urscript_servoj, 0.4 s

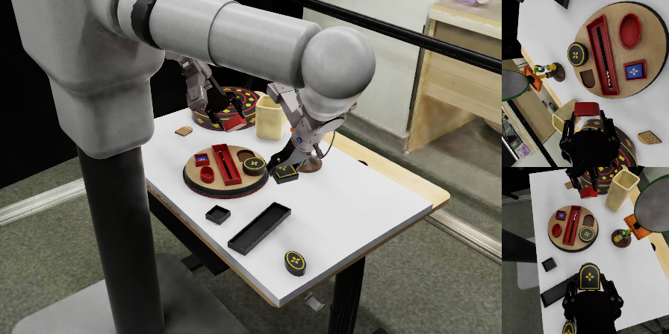R joints 88 73 -128 -112 43 14 25, 312 -192 121, 12 52 -85, 97 -23 0, 52. L joints -15 44 49 -114 52 11 -57, 379 100 101, 41 -31 -86, -66 55 -51, 57. Camera -359 -932 783, 51 66 -55, 79 -61 0
servoj([1.5317, 1.2688, -2.2424, -1.9535, 0.7424, 0.2475, 0.4388]) # right
rq_move(66) # right
servoj([-0.2613, 0.7749, 0.8584, -1.9891, 0.9023, 0.1968, -0.9991]) # left
rq_move(47) # left

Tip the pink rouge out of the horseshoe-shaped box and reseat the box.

rq_move(216) # right
servoj([-0.0904, 0.8182, 0.7145, -2.0465, 0.7161, 0.3647, -0.9152]) # left
rq_move(197) # left
